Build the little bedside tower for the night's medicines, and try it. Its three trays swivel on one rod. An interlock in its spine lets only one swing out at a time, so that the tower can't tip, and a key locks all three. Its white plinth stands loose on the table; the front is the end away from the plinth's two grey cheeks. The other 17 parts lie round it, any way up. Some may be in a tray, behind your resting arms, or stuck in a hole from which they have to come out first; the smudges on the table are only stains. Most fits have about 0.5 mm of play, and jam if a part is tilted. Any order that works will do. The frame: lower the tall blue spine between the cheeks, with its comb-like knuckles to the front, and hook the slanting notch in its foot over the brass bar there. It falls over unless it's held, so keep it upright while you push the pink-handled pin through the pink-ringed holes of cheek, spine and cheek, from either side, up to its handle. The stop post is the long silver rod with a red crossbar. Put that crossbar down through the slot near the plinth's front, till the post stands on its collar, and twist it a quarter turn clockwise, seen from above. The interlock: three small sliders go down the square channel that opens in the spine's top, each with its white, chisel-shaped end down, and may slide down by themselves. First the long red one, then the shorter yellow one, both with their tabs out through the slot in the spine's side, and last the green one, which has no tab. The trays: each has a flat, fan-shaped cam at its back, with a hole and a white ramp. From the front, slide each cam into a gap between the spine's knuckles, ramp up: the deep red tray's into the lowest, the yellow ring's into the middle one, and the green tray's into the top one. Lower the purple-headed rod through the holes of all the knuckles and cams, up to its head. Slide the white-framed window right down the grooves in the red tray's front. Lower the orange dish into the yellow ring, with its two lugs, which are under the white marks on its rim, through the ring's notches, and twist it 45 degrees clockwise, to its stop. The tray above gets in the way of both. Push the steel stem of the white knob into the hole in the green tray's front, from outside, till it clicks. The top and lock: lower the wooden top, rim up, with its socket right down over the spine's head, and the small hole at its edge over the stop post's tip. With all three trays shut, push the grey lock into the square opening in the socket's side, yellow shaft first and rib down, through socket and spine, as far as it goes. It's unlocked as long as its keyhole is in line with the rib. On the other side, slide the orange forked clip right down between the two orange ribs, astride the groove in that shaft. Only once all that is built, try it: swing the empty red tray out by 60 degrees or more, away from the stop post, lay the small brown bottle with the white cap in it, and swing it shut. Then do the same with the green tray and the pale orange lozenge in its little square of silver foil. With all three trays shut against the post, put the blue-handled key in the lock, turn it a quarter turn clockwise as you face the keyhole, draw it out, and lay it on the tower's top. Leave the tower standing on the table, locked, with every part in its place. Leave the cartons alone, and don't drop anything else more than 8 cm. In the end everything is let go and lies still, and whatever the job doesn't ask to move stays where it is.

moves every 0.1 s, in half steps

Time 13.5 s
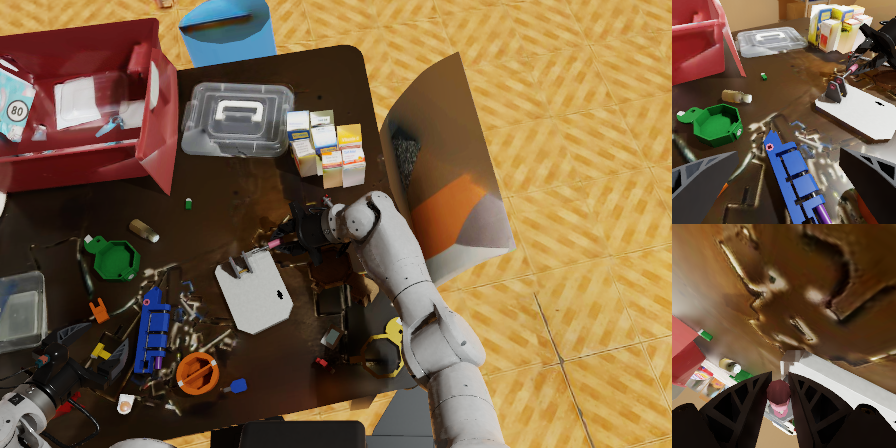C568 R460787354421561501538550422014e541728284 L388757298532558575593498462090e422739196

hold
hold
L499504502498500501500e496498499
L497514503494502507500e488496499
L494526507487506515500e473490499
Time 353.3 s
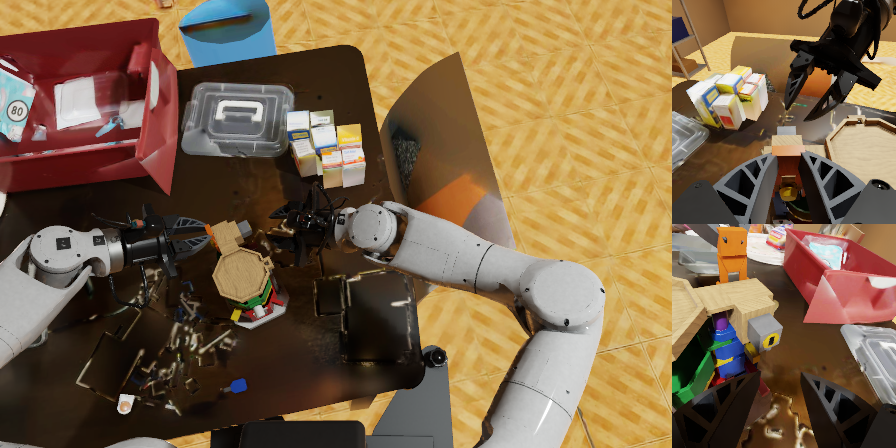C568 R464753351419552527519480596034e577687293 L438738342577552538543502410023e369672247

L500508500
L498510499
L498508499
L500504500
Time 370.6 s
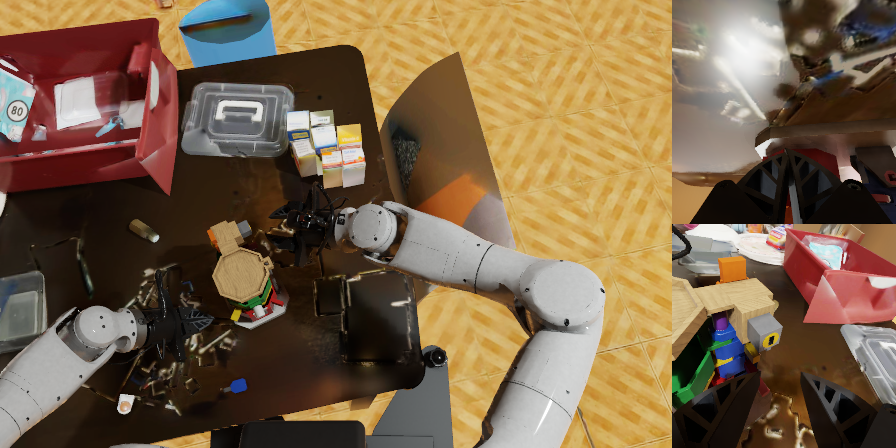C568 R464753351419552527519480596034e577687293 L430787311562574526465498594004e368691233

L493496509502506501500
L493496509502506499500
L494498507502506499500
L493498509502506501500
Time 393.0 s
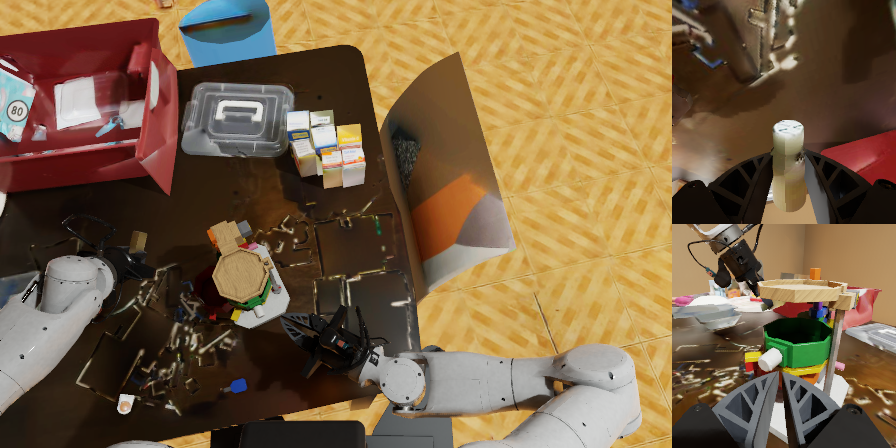C568 R471762306415517550550498586004e595711267 L393766343504584554404488526028e367680237

L559498482481556517490e509414563
L592520468473564515490e519428580
L609536454470564510490e527444587
L615540447471560506490e531462588
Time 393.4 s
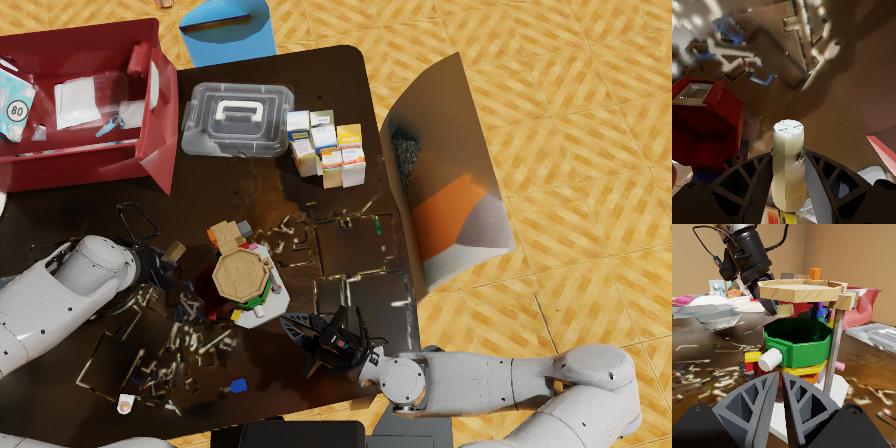C568 R471762306415517550550498586004e595711267 L413768337517592534426489566028e371667252

L608542441472552503490e531480580
L590536447477542502490e528492564
L555524461484526499490e520498541
L521512483492510500490e508500517
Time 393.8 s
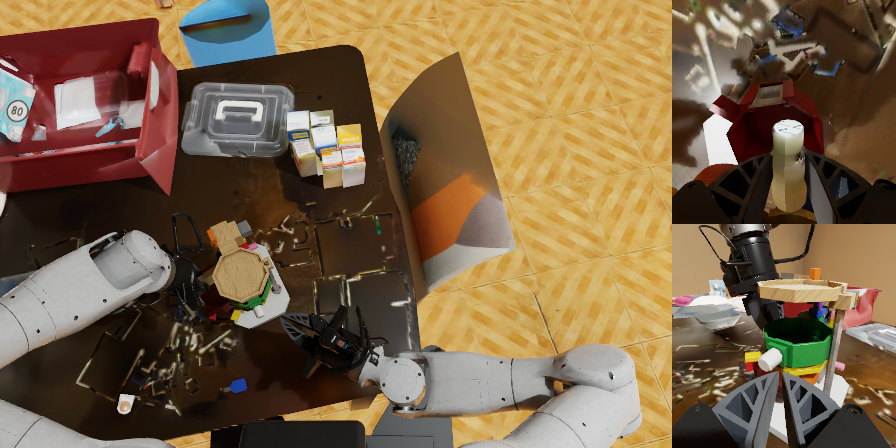C568 R471762306415517550550498586004e595711267 L428774328523596516445499584028e375664263

L502504499
hold
hold
hold
L505510497500500500505
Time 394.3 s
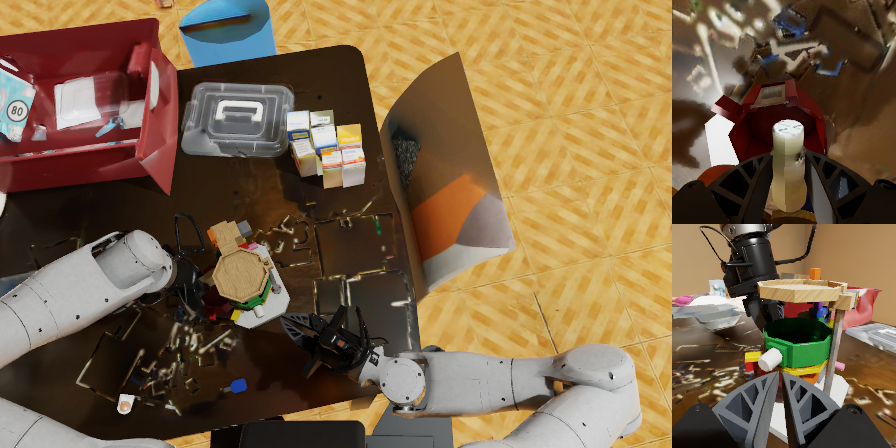C568 R471762306415517550550498586004e595711267 L428774328523596516445499584028e376665263

L512518495500502500500
L512516493
L508518494
L507520496
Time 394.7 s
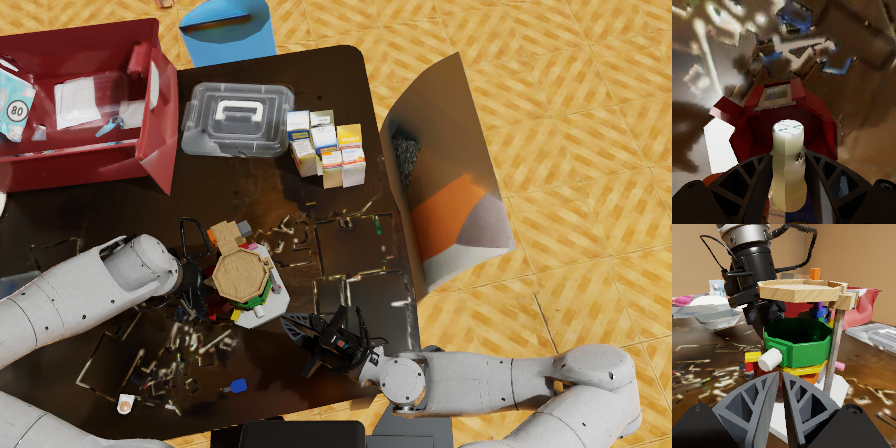C568 R471762306415517550550498586004e595711267 L430778327523596516446499584028e377666265

L503520497500502500500
L502518499
L500518500
L500518500
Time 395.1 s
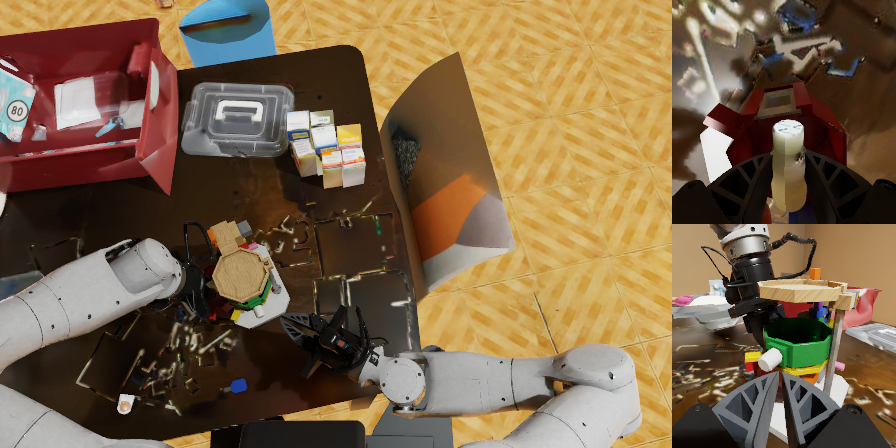C568 R471762306415517550550498586004e595711267 L430781327523596516447499585028e377667267

L500514500
L500514500
L502514501
L500514500
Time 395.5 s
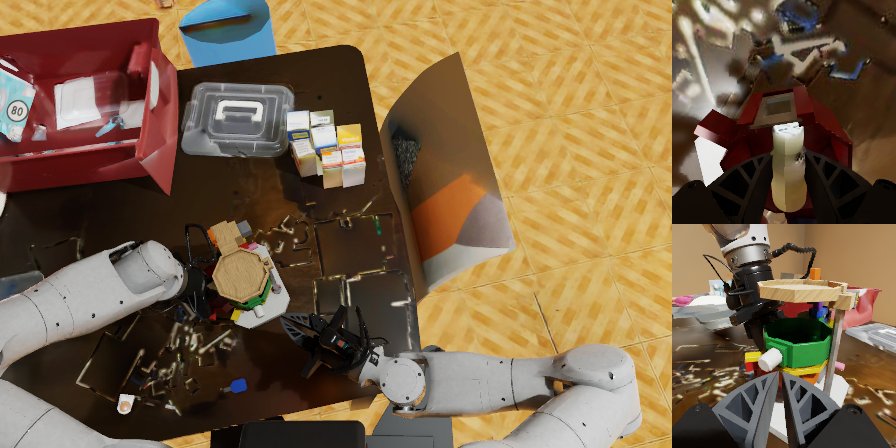C568 R471762306415517550550498586004e595711267 L430784327523596516447499585028e378668269

L500512500
L500510500
L502508501
L502508501
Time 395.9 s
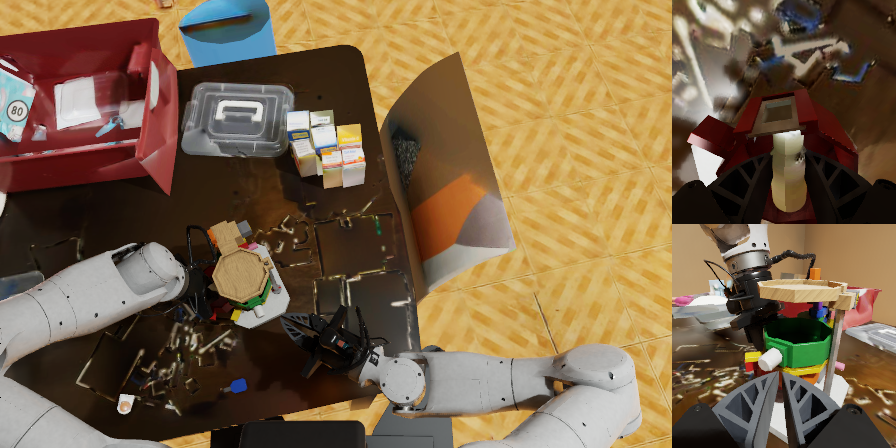C568 R471762306415517550550498586004e595711267 L430786327523596516447499585028e379668270

L500508500
L500508500
L499506502
L501506502
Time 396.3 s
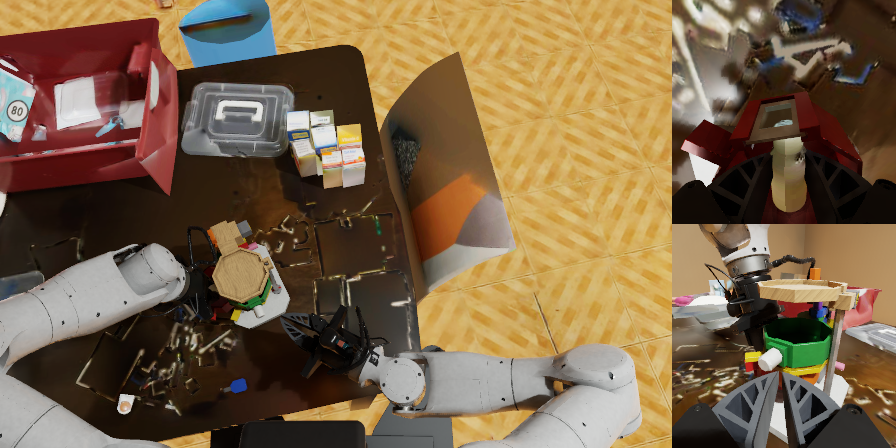C568 R471762306415517550550498586004e595711267 L430787327523596516447499585028e379669271

L502508501
L500508500
L500508500
L500506500
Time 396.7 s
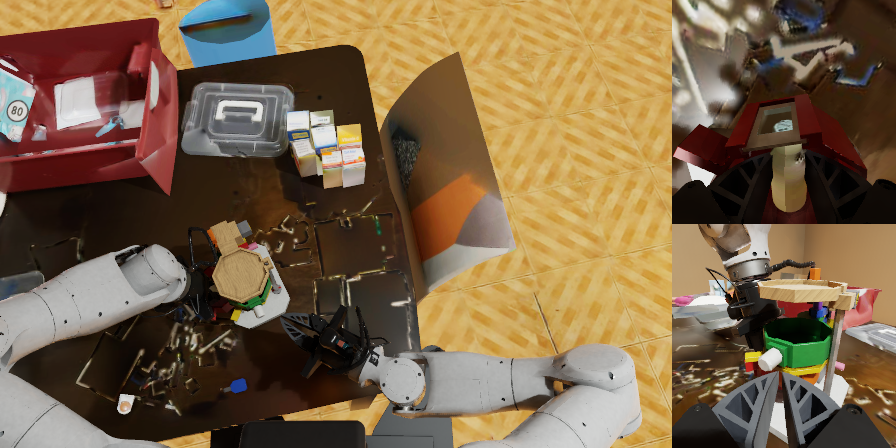C568 R471762306415517550550498586004e595711267 L430789327523596516447499585028e379670271

L502506501
L501506502
hold
hold
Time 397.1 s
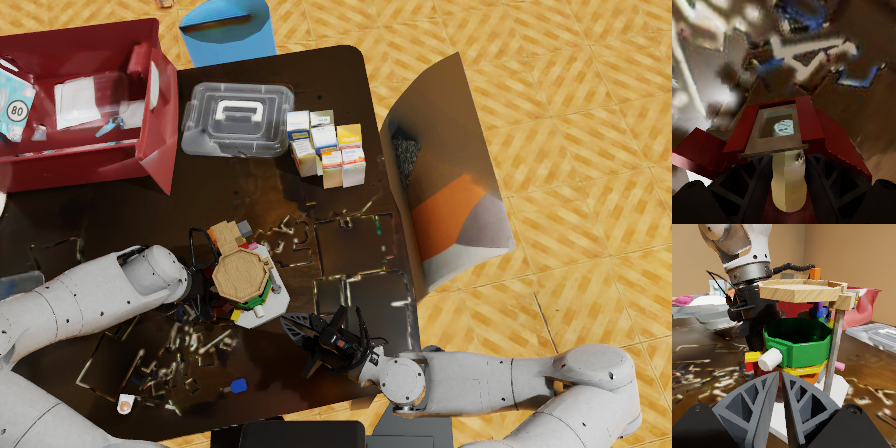C568 R471762306415517550550498586004e595711267 L431790327523596515447499585028e380670272

hold
hold
L500500500500500500514
L500500500500500500510
L500500500500500500505
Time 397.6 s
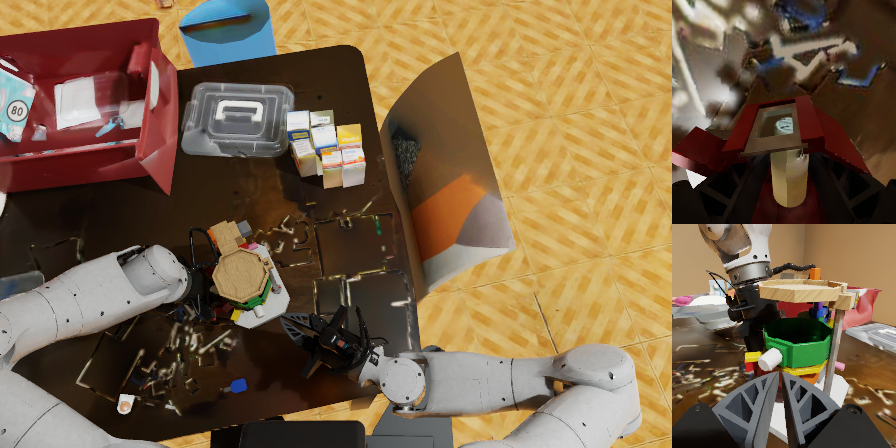C568 R471762306415517550550498586004e595711267 L431790327523596516447499585039e379670271

hold
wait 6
L493476496e490492483
L482436489e471482448
L484424491e467484439
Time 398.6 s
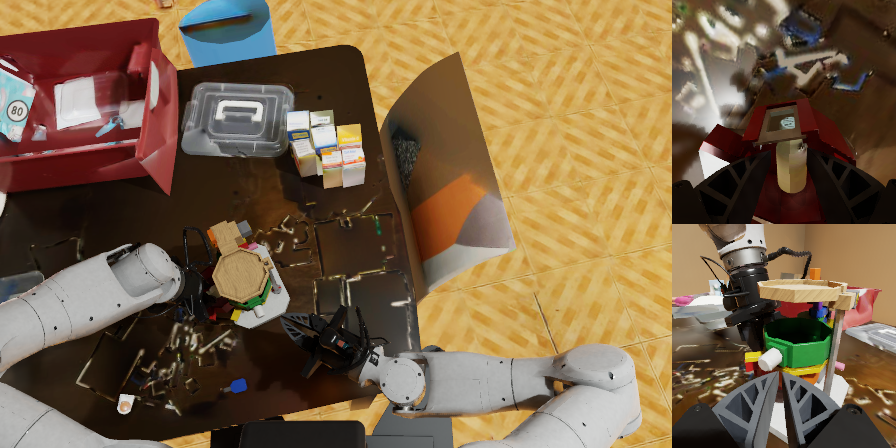C568 R471762306415517550550498586004e595711267 L428783325522596514447499585038e377668267

L495454503e483492466
L501486502
hold
hold
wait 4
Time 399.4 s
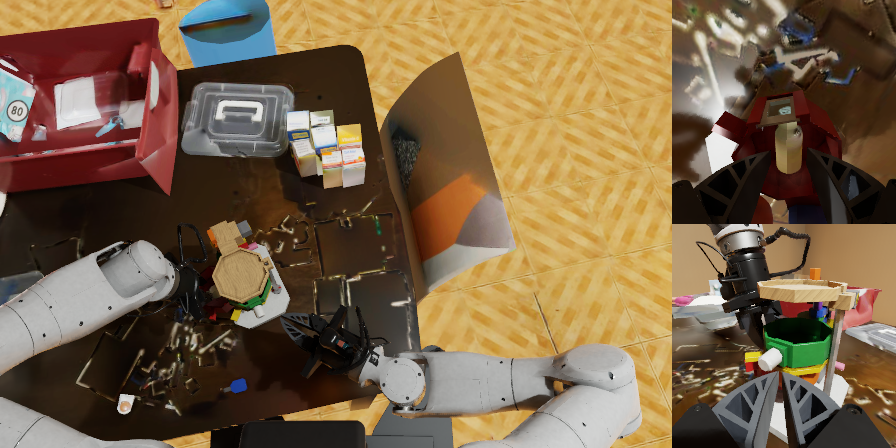C568 R471762306415517550550498586004e595711267 L428779325523596516447499585038e375667263

L491496508500504500481
L485492517501508498481
L483490524502508499490
L483490522502506501500
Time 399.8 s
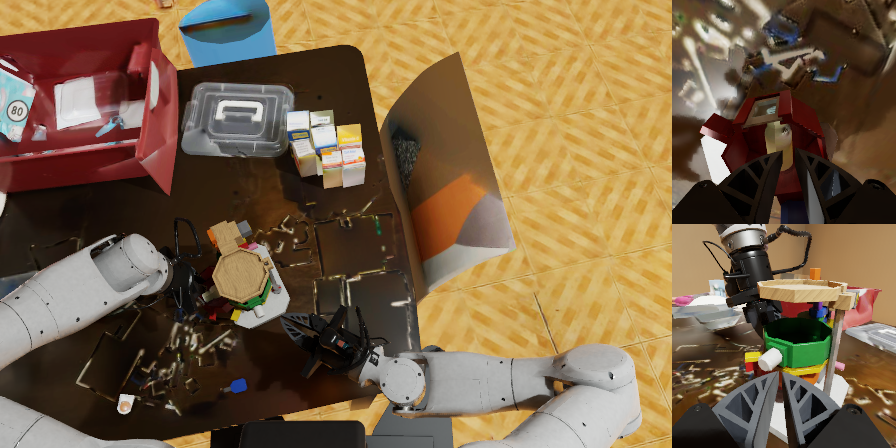C568 R471762306415517550550498586004e595711267 L426778328525596515451499587020e375666264

L486492519502506501500
L487492517502506499500
L488494513
L488498513500504500486
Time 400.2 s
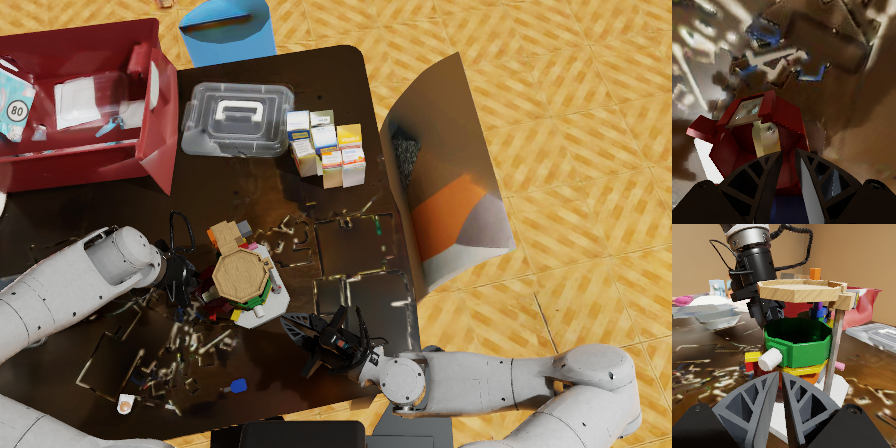C568 R471762306415517550550498586004e595711267 L424776331526595515454499589016e376665264

L490500512500506500486
L490500512500504500494
L491500510500504500500
L491500508
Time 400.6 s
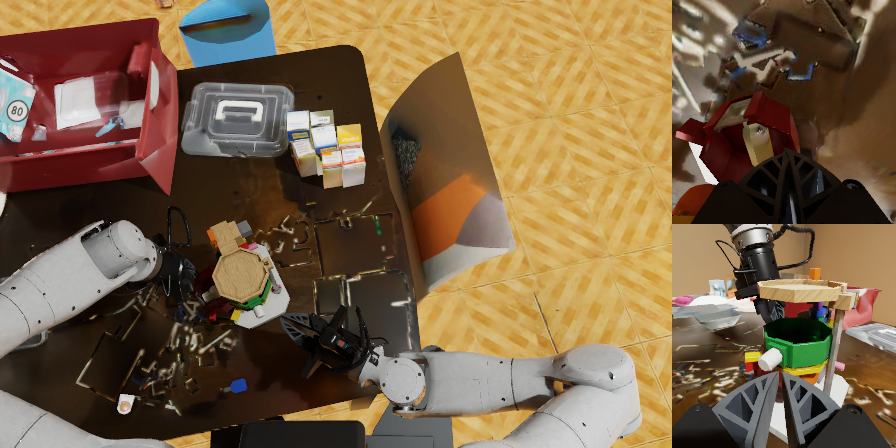C568 R471762306415517550550498586004e595711267 L422776333527595514457498590003e377665266

L492502506500502500500
L494502507501504498500
L494502507
L492502506
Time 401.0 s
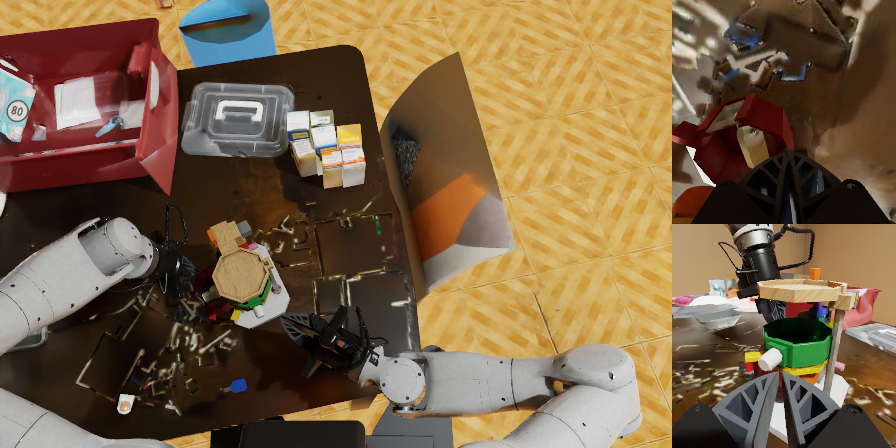C568 R471762306415517550550498586004e595711267 L421776334528595514459498591003e377665266

L495500505500502500500
L495500505
L495500505500504500500
L495502505
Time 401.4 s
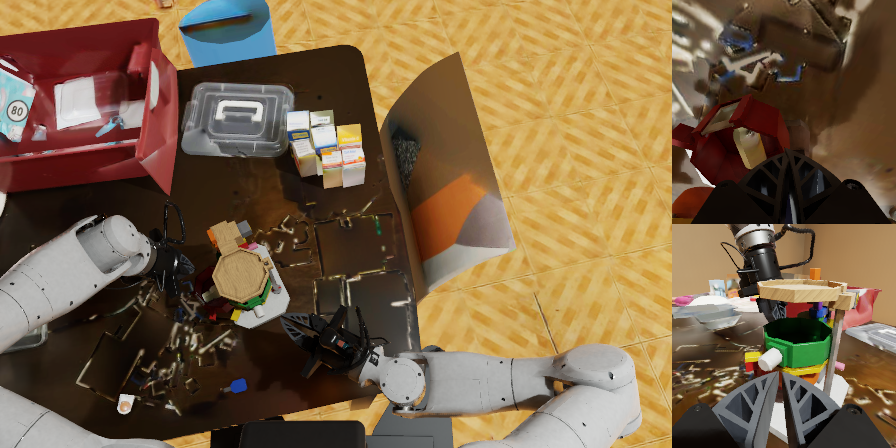C568 R471762306415517550550498586004e595711267 L420776335529595514461498592003e377665267

L494502507
L494502507500502500500
L496500507
L496500505500504500500
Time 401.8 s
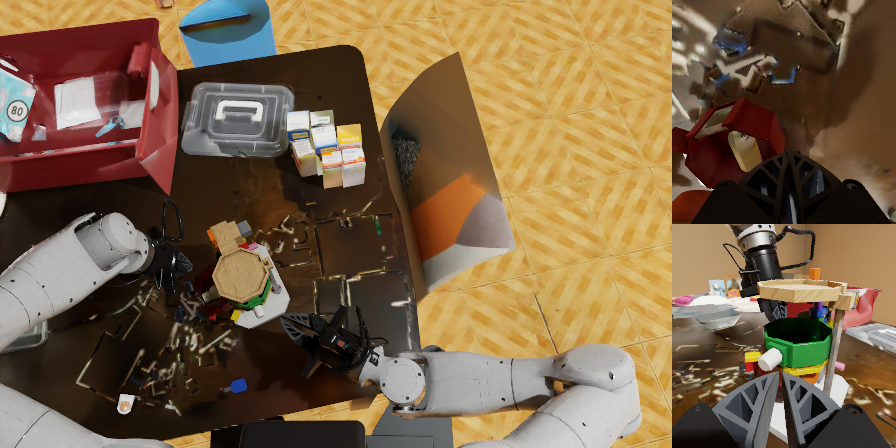C568 R471762306415517550550498586004e595711267 L419776336529595514462498592003e378665267

L497500503
hold
hold
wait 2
L504512501
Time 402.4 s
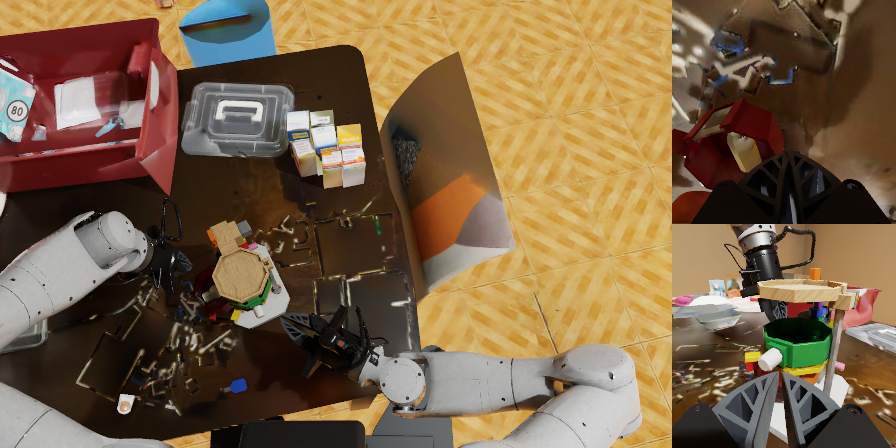C568 R471762306415517550550498586004e595711267 L419776337529595514463498593003e378665268

L507522504
L508524502
L508524502
L510526503
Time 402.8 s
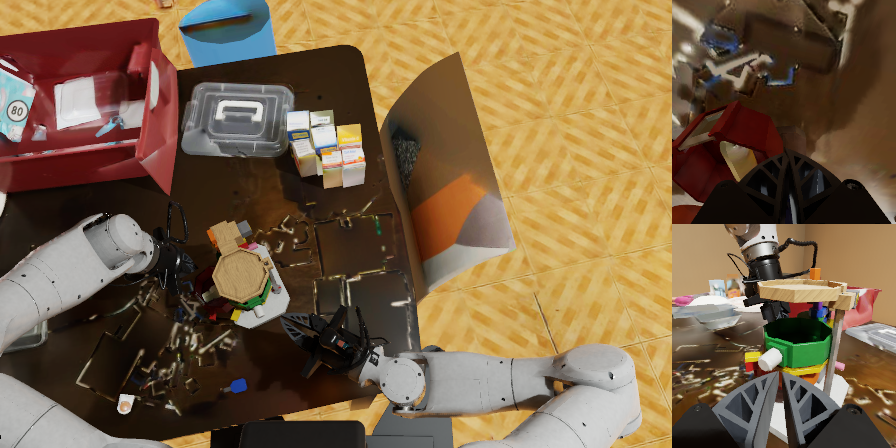C568 R471762306415517550550498586004e595711267 L420781337529595514463498593003e380667271

L510524503
L508524502
L507526504
L509516490503498488500
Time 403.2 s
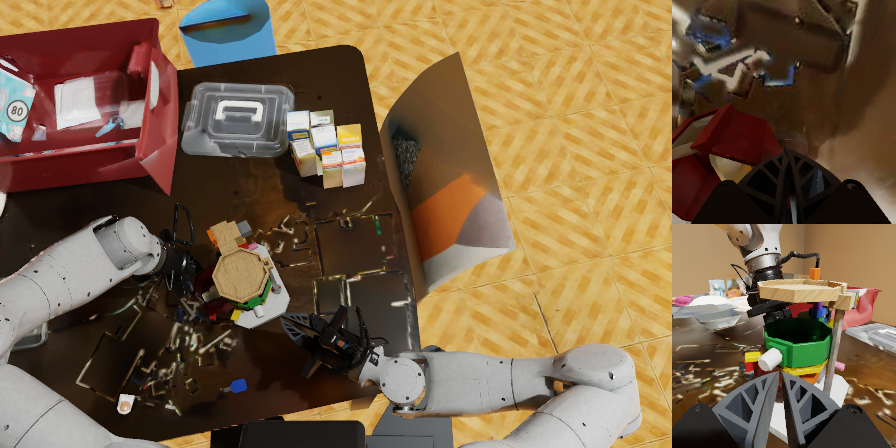C568 R471762306415517550550498586004e595711267 L422785338531594514463498593003e381669273

L509506476508498477500
L502504471509498476500
L502504470507490483500
L505504468506480487500
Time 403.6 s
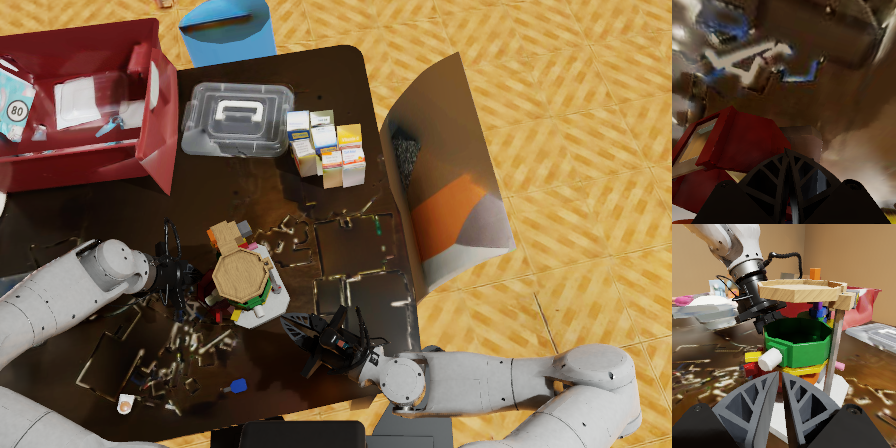C568 R471762306415517550550498586004e595711267 L423786333542588522458497591003e375672265

L509500469503480488500
L510500472502472492500
L513498475501466496500
L514498479499478498500
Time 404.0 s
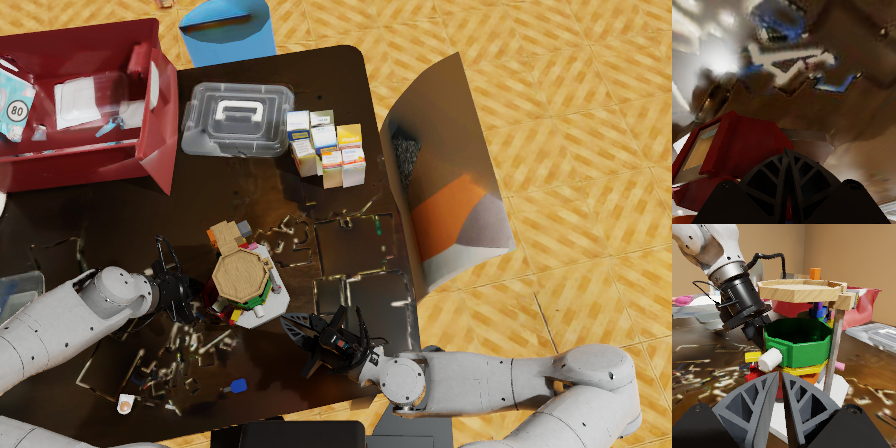C568 R471762306415517550550498586004e595711267 L425786328540586531442498581003e371675255

L515496483501476498500
L516496482501468498500
L516498480499478498500
L518500482499478498500
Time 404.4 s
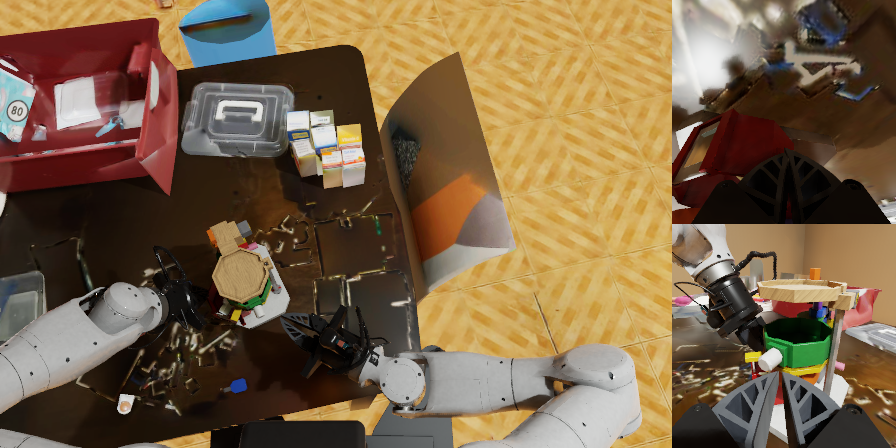C568 R471762306415517550550498586004e595711267 L427786325534586539428498569003e369677251

L520500481501468498500
L520500481499478498500
L520500481503480497500
L516500486510472494500
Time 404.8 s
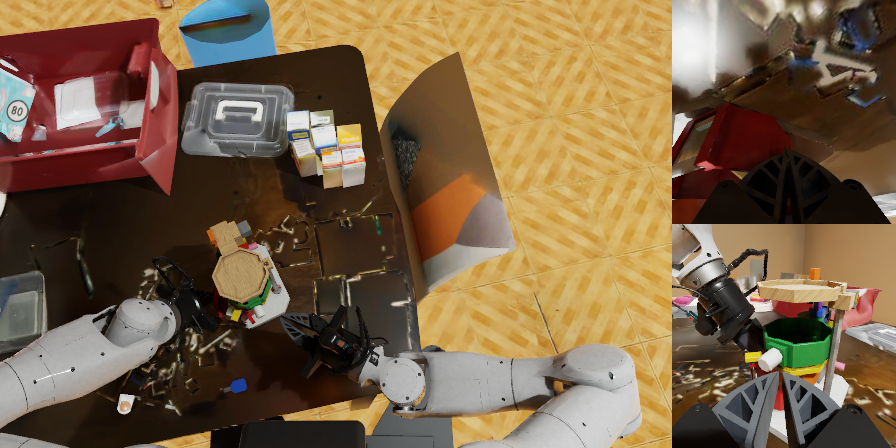C568 R471762306415517550550498586004e595711267 L430786324527584548415497553003e369678249

L519504478506480493500
L516506480510484493500
L516502486520480489500
L514508481511486491500
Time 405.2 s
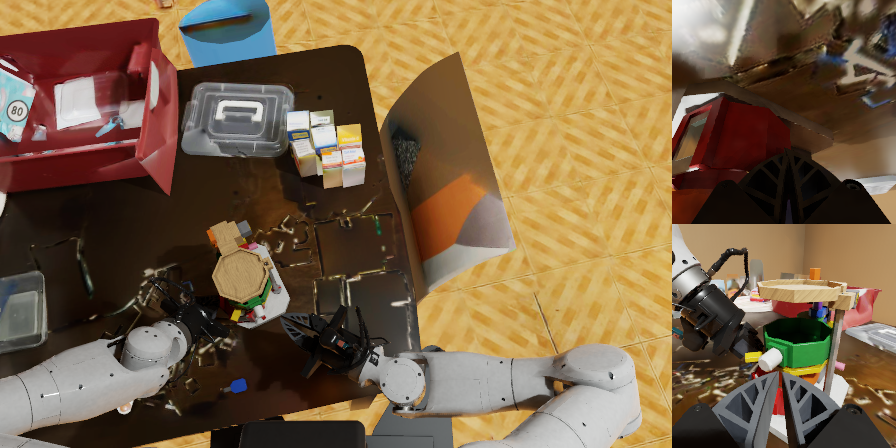C568 R471762306415517550550498586004e595711267 L433785322524576560409497540003e369680249

L512510480510488493500
L513502489519484493500
L516508480514488494500
L518510480512490495500
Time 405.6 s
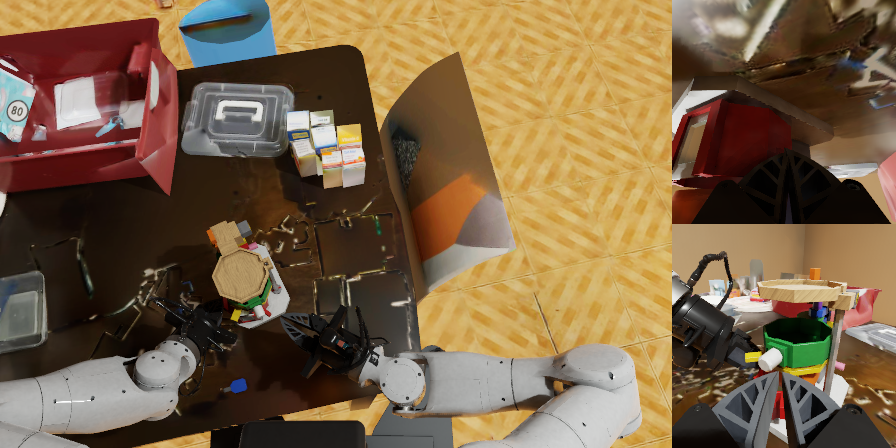C568 R471762306415517550550498586004e595711267 L434785321521566572405497530003e370683253

L515508485512488495500
L516508486512490495500
L513508489511492497500
L511508491509494496500
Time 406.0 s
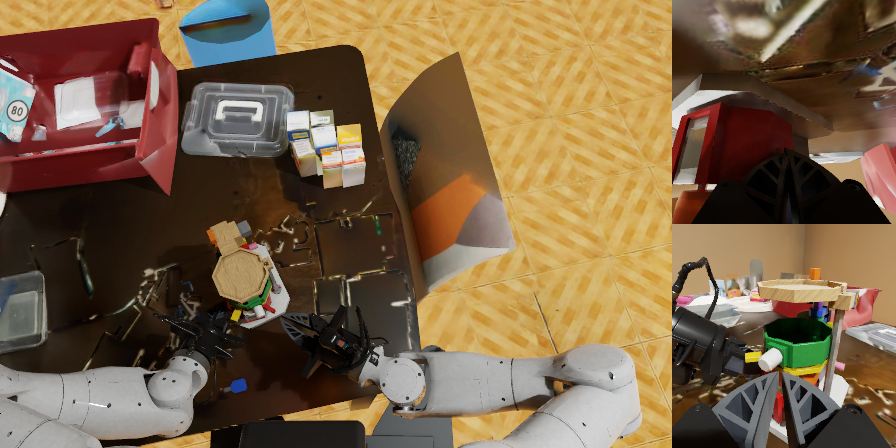C568 R471762306415517550550498586004e595711267 L436785319517558580402498522003e373688260

L511506491509494496500
L508504494509492498500
L510506493509492498500
L512504495509494498500
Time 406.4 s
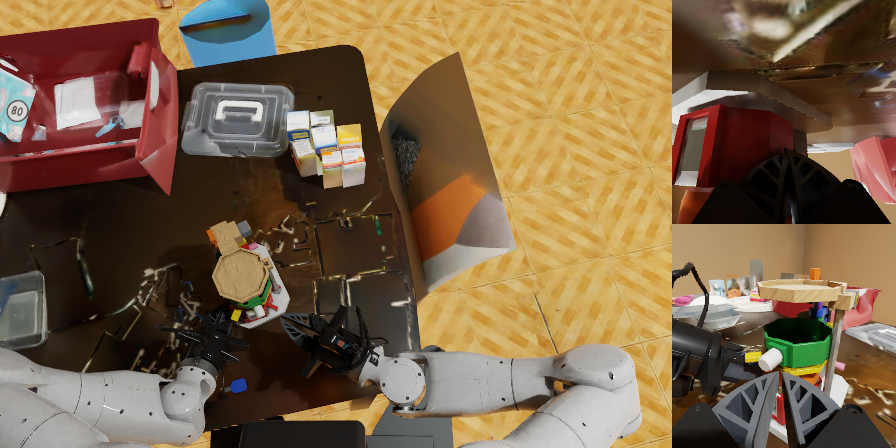C568 R471762306415517550550498586004e595711267 L438785319512551585401498516003e377693265

L510506493507496498500
L507504496509494498500
L507504496509492498500
L512504495509492498500
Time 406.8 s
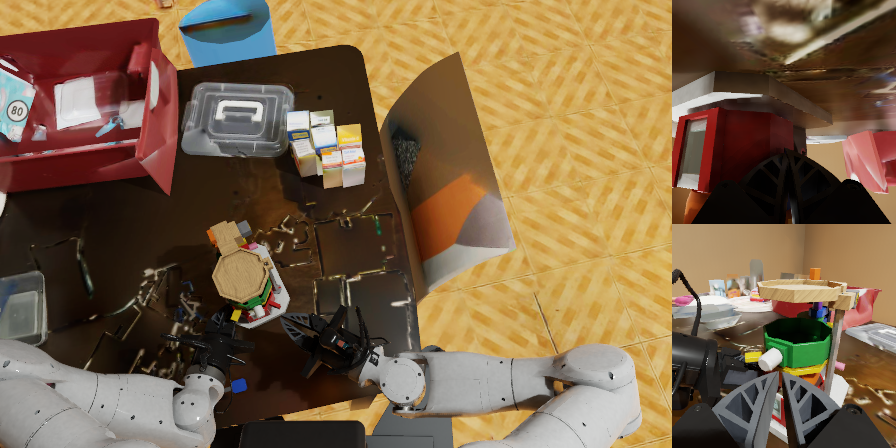C568 R471762306415517550550498586004e595711267 L439786319508545589401498510003e380699267

L512504495509492498500
L512504495509494498500e507542483
L510504494509494498500e499540473
L502504494504496499500
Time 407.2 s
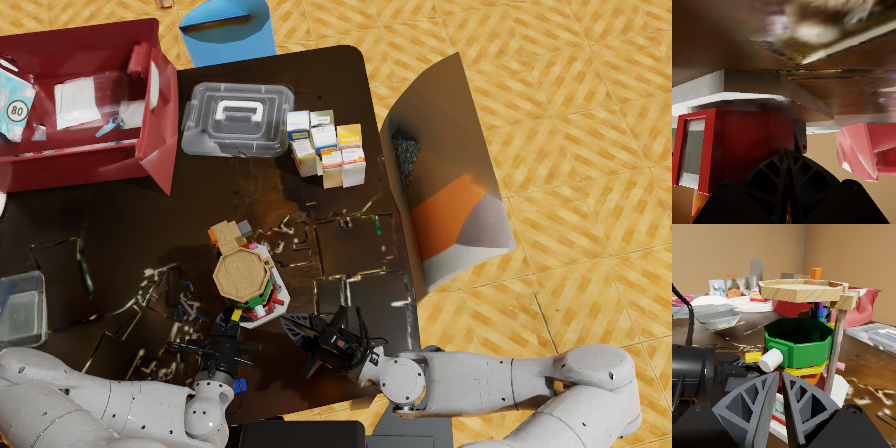C568 R471762306415517550550498586004e595711267 L440786318504538592400498505002e381705266

L502506494
hold
hold
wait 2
L495492482e495496495
